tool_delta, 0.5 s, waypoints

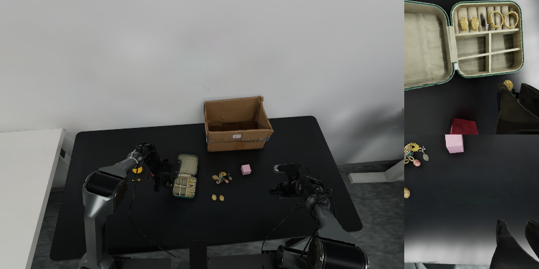R 318 900 337, -3 96 29, 99 0 10, 26. L -136 989 401, 26 95 -16, -20 -11 -97, 17. Camera 1050, 1 83 55, 100 -1 0

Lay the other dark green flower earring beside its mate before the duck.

R500500500500500500499 L388510474510500487496
